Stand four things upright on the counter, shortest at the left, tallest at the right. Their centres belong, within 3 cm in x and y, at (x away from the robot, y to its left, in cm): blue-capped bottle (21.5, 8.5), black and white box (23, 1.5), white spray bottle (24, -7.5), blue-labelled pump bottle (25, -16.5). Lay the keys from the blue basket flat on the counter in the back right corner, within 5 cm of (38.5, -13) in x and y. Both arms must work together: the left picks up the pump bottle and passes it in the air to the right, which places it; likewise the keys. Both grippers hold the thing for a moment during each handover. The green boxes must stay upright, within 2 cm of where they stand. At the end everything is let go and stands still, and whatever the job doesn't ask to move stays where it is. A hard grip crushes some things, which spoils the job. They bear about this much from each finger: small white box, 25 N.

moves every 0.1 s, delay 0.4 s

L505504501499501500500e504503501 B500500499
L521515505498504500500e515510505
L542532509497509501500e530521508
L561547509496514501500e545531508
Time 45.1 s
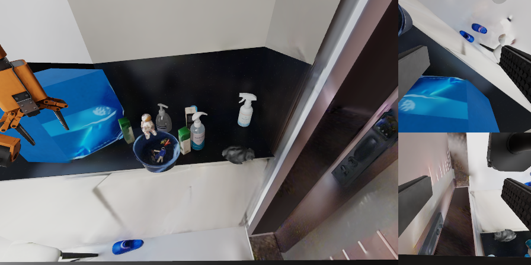C545 R617579277500600497400500499073e569463227 L399594337499600498430498429072e368576318 E500545

L576557505496518501500e557538506
L588563499498521501500e565541501
L596563491500523500500e570541494
L599558484502524499500e573538487
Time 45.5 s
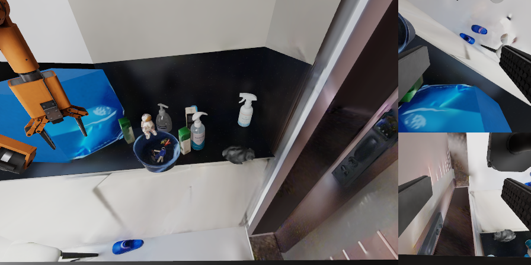C545 R617579277500600497400500499073e569463227 L415607341497600494421494439072e379584319 E500545

L598549478505524498500e571533482
L592537475506522497500e564526479
L579524476506519496500e554519479
L560513481506515496500e540512482
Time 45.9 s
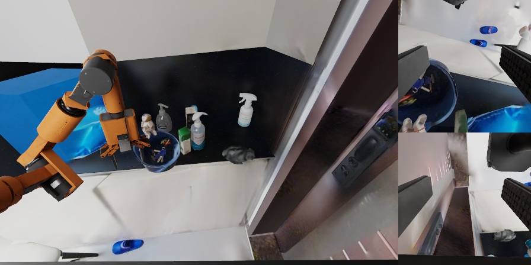C545 R617579277500600497400500499073e569463227 L454634338494600495405493470072e406600318 E500545

L536506488504509497500e523506489
L514501496501503499500e509501496
L503499500
L500498501
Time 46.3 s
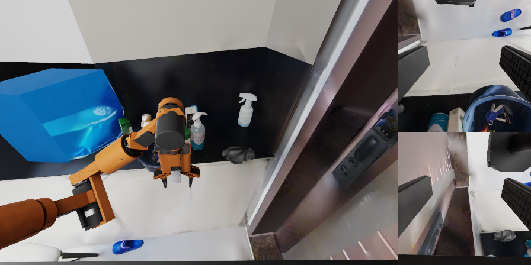C545 R617579277500600497400500499073e569463227 L487646328499600506400499499072e428609311 E500545

L500498501
L500498501
hold
B505501502
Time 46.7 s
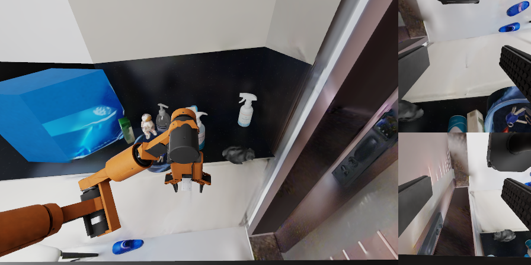C545 R617579277500600497400500499073e569463227 L491646327500600506400499502072e432611309 E500545

B509503504
B514504506
B517506507
B519506507
B519506508
B519506508
B519506508
B519507508
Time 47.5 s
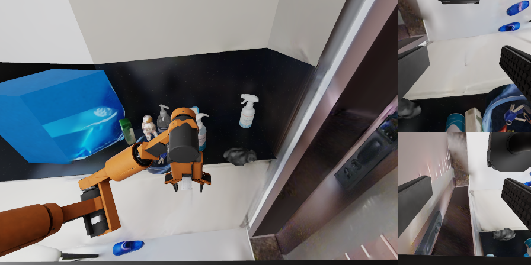C545 R619580278500600497400500498073e572464228 L492647327500600506400500500072e434612308 E500545

B519507508
B519507508
B519507508
B519506508
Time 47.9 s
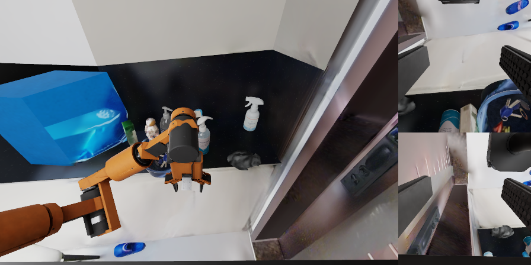C545 R616580279500600497400500499073e569465228 L490648328500600506400500501072e431612309 E500545

B519506508
B519506508
B519506508
B519507508
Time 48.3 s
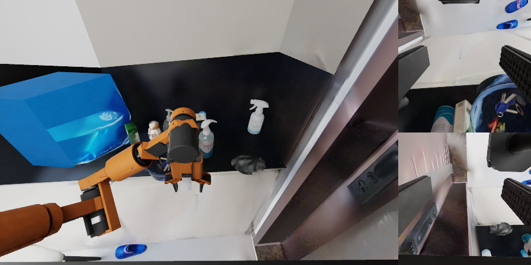C545 R617579279500600497400500499073e570463229 L491646329500600506400500501072e433611310 E500545

B518507508
B518507508
B519506508
B519506508
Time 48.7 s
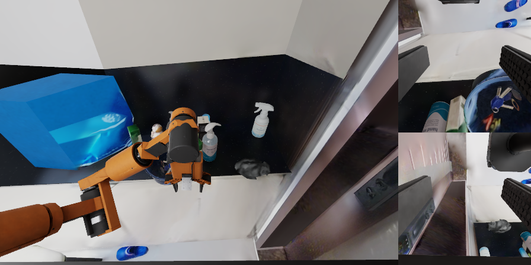C545 R616579278500600497400500499073e569464228 L490647329500600506400500502072e432611310 E500545

B519506508
B519506508
B519506508
B519506508
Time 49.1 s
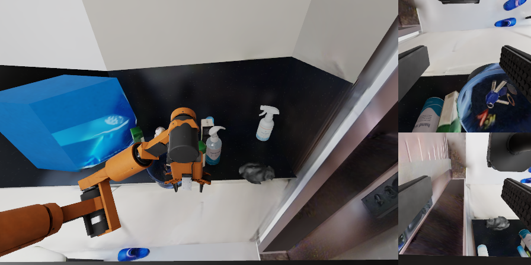C545 R618580276500600497400500499073e571464226 L492648327500600506400500502072e433612308 E500545

B519507508
B519507508
B519507508
B519506508
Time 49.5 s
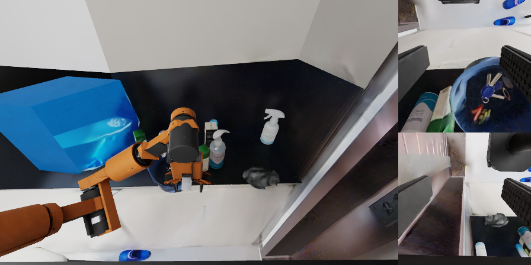C544 R619580278500600497400500499073e572464228 L493648328500600506400500502072e435612310 E500545

B519506509
B519506508
B519506508
B519507508
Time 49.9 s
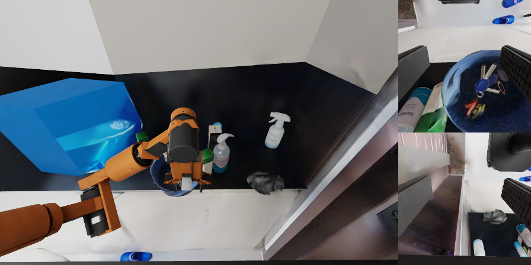C545 R617581277500600497400500499073e570465227 L490648327500600506400500501072e432613308 E500545

B519507508
B519507508
B519506509
B519506508
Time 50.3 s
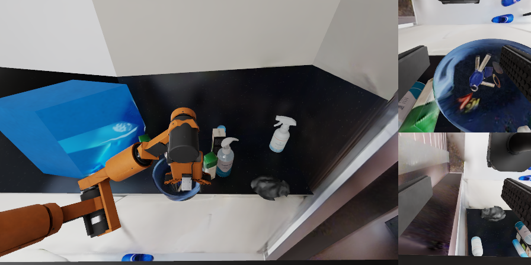C545 R617578280500600497400500499073e570463230 L491646330500600506400500501072e433610311 E500545

B514504506
B509503504
B505502502
hold
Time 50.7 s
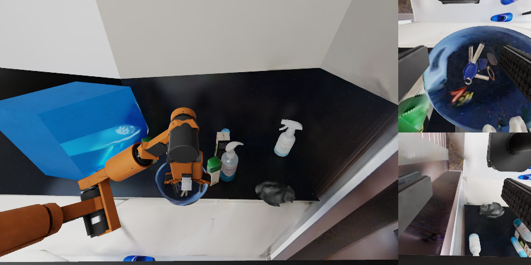C545 R619577275500600497400500499073e572462225 L493645325500600506400500501072e435609306 E500545

hold
hold
hold
R497497504498494499500e500500502
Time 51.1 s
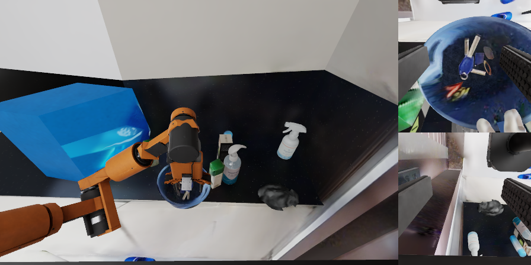C545 R614581277500600497400500500073e567465228 L489649328500600506400500503072e430613310 E500545

R487490514494478497500e499500506
R477483526490463494500e498501510
R470480531488457492500e498501513
R469481529489460493500e497502512
R478487519493474495500e497501508
R491495507498490498500e499501502
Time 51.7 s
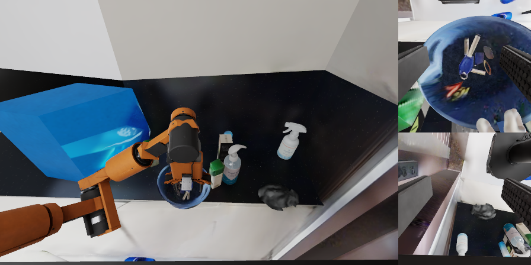C545 R609577283506599490405503470073e567466229 L489649328500600506400500503072e430613310 E500545

R498499501
hold
hold
hold
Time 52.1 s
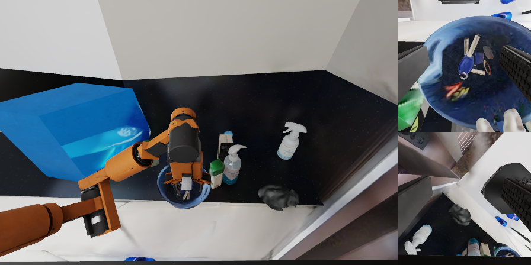C545 R600571291519597484424504435073e566466233 L489649328500600506400500503072e430613310 E500545

R500500504499499500500e501500505
R500500516499495499500e504499516
R498503533498490499500e508499530
R495507548497485499500e513501546
R492512561497482500500e517505558
R488519572497481501500e520511568
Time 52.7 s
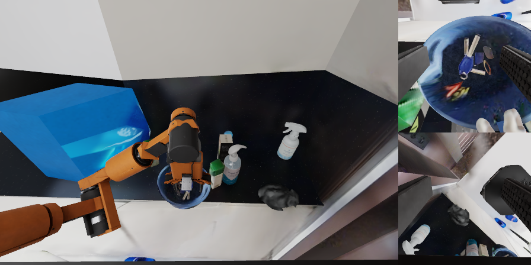C545 R600571293520597484426504433073e567466238 L489649328500600506400500503072e430613310 E500545

R485527580497480503500e522519576
R482535584498480504500e523528579
R483543584499483505500e524537578
R485549582500485507500e525546575
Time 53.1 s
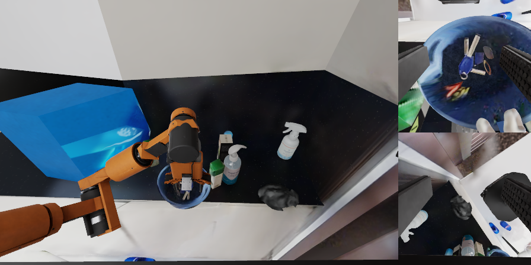C545 R597576319524596486445502416073e573469259 L489649328500600506400500503072e430613310 E500545

R491554577501488507500e525552569
R498557569501492506500e524557562
R505559560501495505500e523560553
R512557550502498504500e521558543
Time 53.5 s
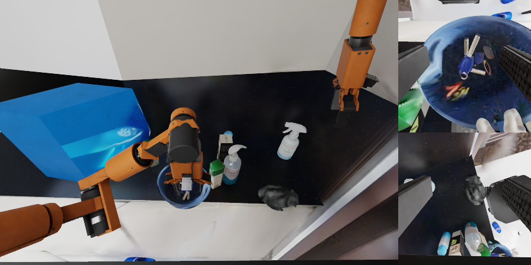C545 R590592355520598492470498405073e583484289 L489649328500600506400500502072e430613310 E500545

R517553538502500503500e518552532
R519545528e514545524
R517534518e510535517
R511520510500501501500e506520509
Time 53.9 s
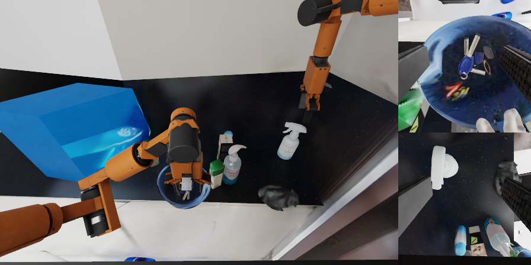C545 R591615382513599496478499402073e592506312 L489649328500600506400500502072e430613310 E500545

R504508503e502507503
hold
hold
hold
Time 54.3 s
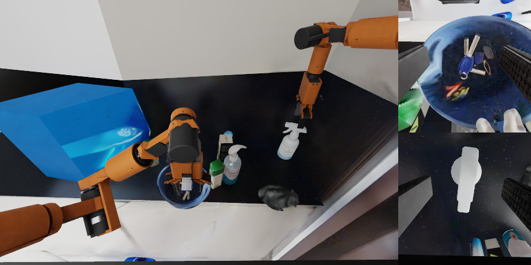C545 R598630391511599497478500402073e597521320 L489649328500600506400500503072e430613310 E500545

hold
R501504498500501499494
R501507495500502499494
R501505496500502499489
R501505499500501500489
R501507500500500500489
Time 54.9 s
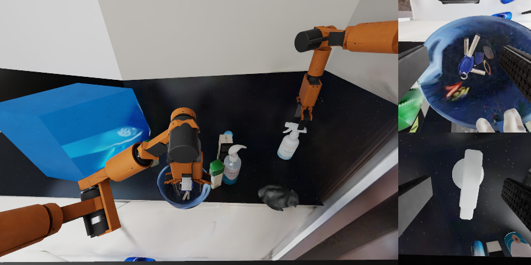C545 R598631391511599497477500403072e597522321 L489649328500600506400500502072e430613310 E500545

R501508500500500500492
R501507500
R501507499
R501506500
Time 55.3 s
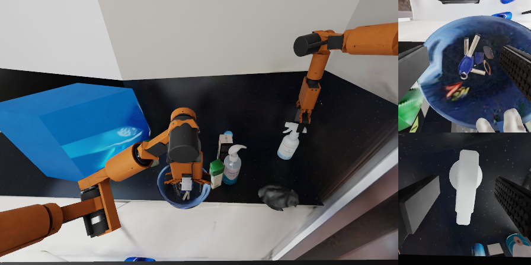C545 R598633390512599497475500403056e597522321 L489649328500600506400500502072e430613310 E500545

R501506500
R500505499
R500502500500500500494
R500500500500500500494
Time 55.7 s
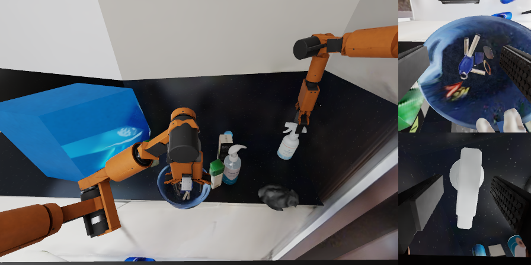C545 R598636390511599497475500403053e598523321 L489649328500600506400500502072e430613310 E500545

R500500500500500500489
R500500500500500500489
R501500500500500500489
R500500500500500500489
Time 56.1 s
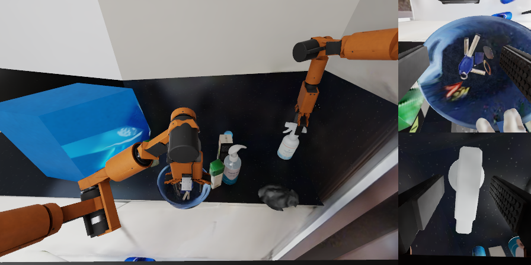C545 R598637390511599497475500403047e598524321 L489649328500600506400500502072e430613310 E500545

R500500500500500500489
R500500500500500500489
R500500500500500500489
R500500500500500500494
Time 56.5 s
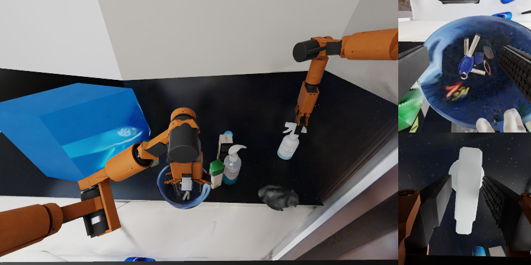C545 R598637390511599497475500403032e598524321 L489649328500600506400500502072e430613310 E500545

R500499500500500500494
R500497500500500500494
R500495500500500500504
R499492497
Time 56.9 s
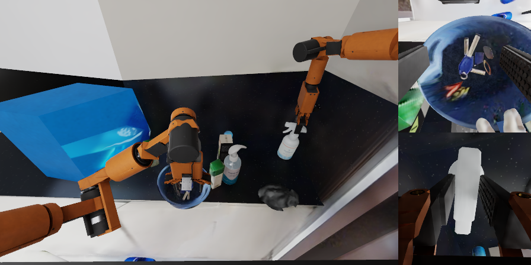C545 R598637390511599497475500403027e598524321 L489649328500600506400500502072e430613310 E500545

R498489494
R498491496
R499496499
hold
hold
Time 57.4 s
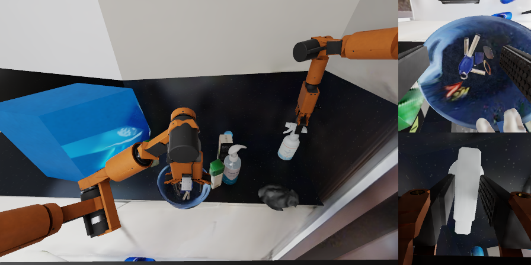C545 R598636387511599496476499403027e598523321 L489649328500600506400500502072e430613310 E500545

hold
R497499498500498500500e498497499
R488499493500493500500e496489496
R478498485501488500500e493480491
R471498477501484500500e491473487
R470497470500482500500e489470484
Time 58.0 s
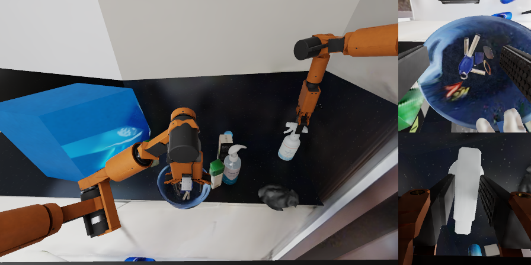C545 R598635387511599496476499403027e597519319 L489649328500600506400500502072e430613310 E500545

R473498465500482500500e489470482
R478499465500483500500e490472482
R485499470500487500500e492478485
R491499481500493500500e495486490
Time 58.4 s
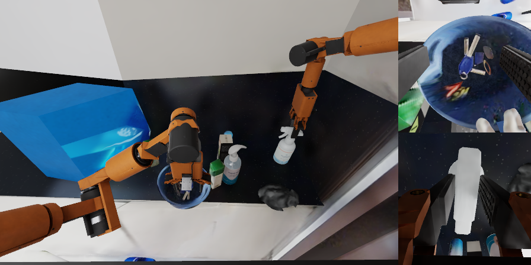C545 R587634378512599499498500400027e595510315 L489649328500600506400500502072e430613310 E500545

R497498493e498494496
hold
hold
hold
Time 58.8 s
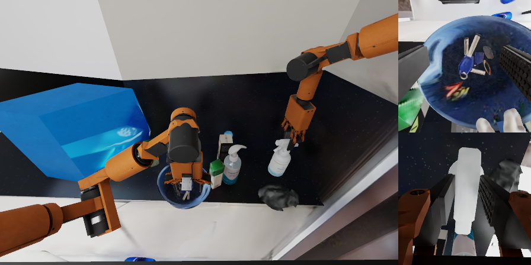C545 R580635364511599501517499401027e592502310 L489649328500600506400500502072e430613310 E500545

hold
R500505500
R500509500
R500507500
R500504499
R500503499
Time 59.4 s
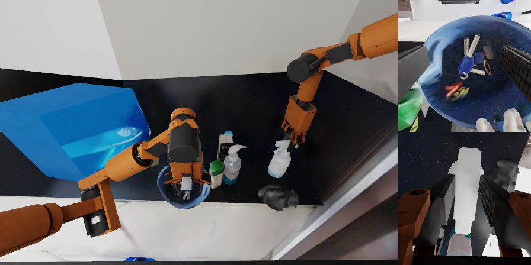C545 R580635365511599501517499402027e591501309 L489649328500600506400500502072e430613310 E500545

R500502500500500499522
R500501501500500499522
R500500500500500500517
hold
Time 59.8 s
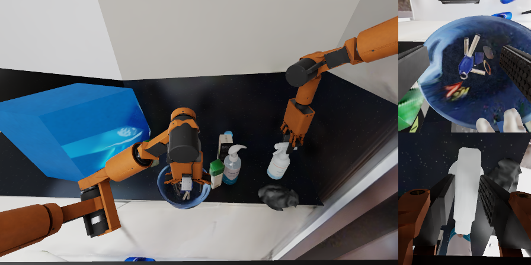C545 R580637364511599501517499402027e591502310 L489649328500600506400500502072e430613310 E500545

hold
hold
hold
R499494500500500500525
